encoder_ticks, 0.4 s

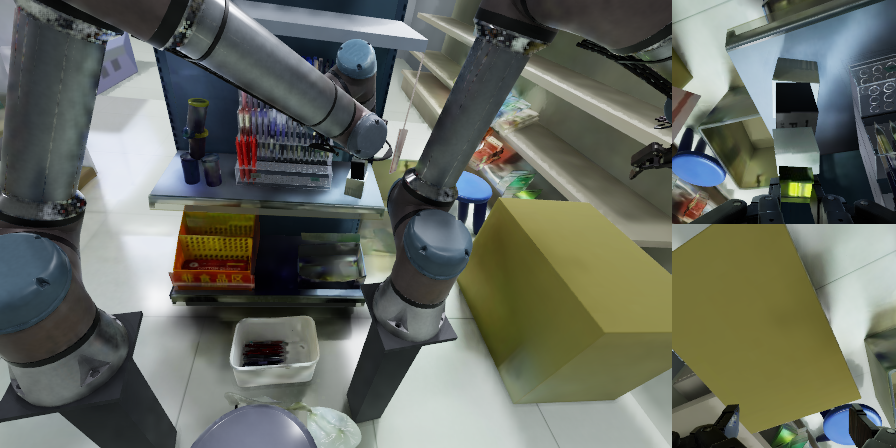R joints -14 -83 102 -122 -65 -63, 97 -925 252, 36 -31 -88, 61 79 -3, 87. L joints 19 -64 97 -155 -67 -37, 459 -314 189, 53 -36 -77, 47 88 -8, 26. Camera -339 5 566, 73 -25 -64, -23 -97 12
1889,1104,3207,656,1306,1331,87,2262,1320,3147,280,1284,1626,26

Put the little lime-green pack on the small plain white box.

1889,1104,3207,656,1306,1331,87,2260,1330,3164,242,1286,1640,0
